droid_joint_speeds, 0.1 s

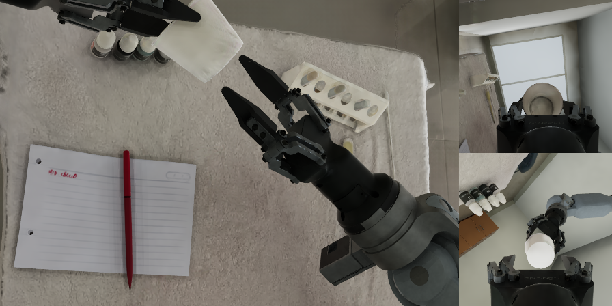R joints 6 12 -86 104 -71 -17 43, 456 -181 194, 55 83 -1, -64 43 64, 81. L joints -7 -61 87 -65 -138 33 59, 493 -121 200, -8 -99 9, -14 10 98, 69. Camera 281 24 700, 18 -37 -91, 9 -92 39

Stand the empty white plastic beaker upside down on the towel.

[0.01, 0.18, 0.03, 0.02, 0.03, -0.05, -0.21, 0.20, 0.00, 0.00, 0.00, 0.00, 0.00, 0.00, 0.00, 0.43]
